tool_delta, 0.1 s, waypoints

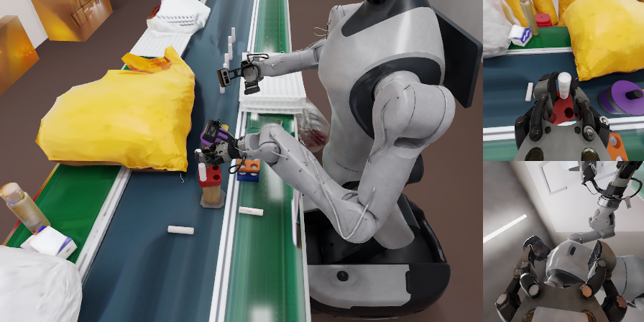R 22 573 946, -12 -40 -91, 25 87 -41, 106. L -134 708 697, -92 36 14, 15 -2 99, 20. Camera 919, 0 73 69, 100 0 0

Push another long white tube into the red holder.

R500500500499501500501 L487499494500511500480
